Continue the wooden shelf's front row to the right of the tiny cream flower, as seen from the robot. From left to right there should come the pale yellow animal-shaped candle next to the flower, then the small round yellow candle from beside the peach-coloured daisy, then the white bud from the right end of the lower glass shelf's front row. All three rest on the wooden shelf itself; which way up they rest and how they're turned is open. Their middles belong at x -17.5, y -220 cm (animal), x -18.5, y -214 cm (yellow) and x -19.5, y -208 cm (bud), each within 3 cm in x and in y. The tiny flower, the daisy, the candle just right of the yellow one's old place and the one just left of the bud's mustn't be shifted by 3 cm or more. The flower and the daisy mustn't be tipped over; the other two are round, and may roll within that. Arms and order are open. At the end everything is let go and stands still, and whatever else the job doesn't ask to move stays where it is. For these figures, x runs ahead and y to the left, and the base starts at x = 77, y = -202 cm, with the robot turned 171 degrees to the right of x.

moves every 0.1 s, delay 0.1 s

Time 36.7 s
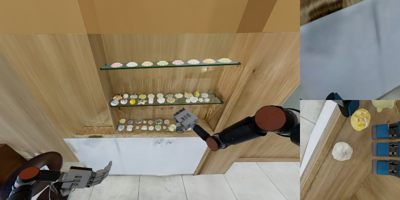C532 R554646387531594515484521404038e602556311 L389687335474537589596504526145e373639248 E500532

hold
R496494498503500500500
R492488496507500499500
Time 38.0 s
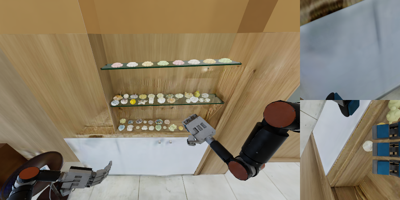C532 R564634358532590528485534407040e607551310 L389687335474537589596504526145e373639248 E500532

R525497477e520504500
R516498486e515505500
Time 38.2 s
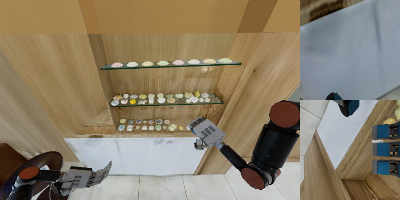C532 R571633352532590528485534407040e612551310 L390687335475537589597504526145e373639248 E500532

R508499493
R502500499
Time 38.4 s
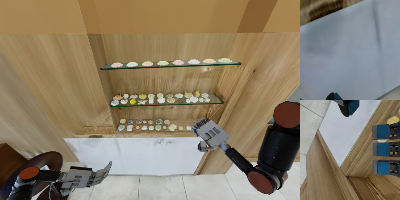C532 R574633349532591528485534407040e614551309 L390687335475537589597504526145e373639248 E500532

hold
hold
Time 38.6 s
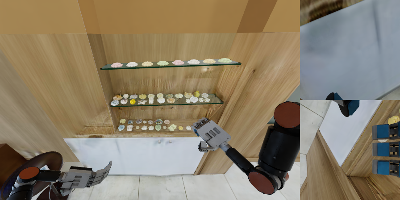C532 R574633349532591528485534407040e615551309 L389687335474537589596504526145e373639248 E500532

hold
hold
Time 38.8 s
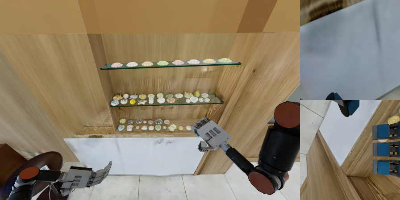C532 R574633349532591528485534407040e615551309 L389687335474537589596504526145e373639248 E500532

hold
hold
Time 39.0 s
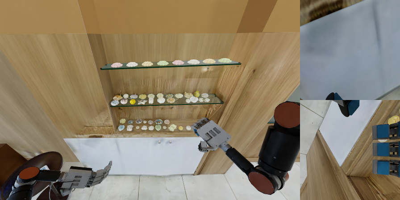C532 R574633349532591528485534407040e615551309 L389687335474537589596504526145e373639248 E500532

hold
hold
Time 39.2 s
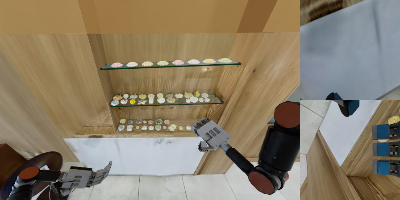C532 R574633349532591528485534407040e615551309 L389687335474537589596504526145e373639248 E500532

hold
hold
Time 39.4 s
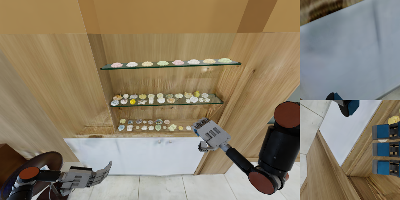C532 R574633349532591528485534407040e615551309 L389687335474537589596504526145e373639248 E500532

hold
hold
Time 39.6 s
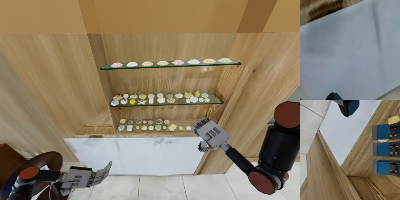C532 R574633349532591528485534407040e615551309 L389687335474537589596504526145e373639248 E500532

done
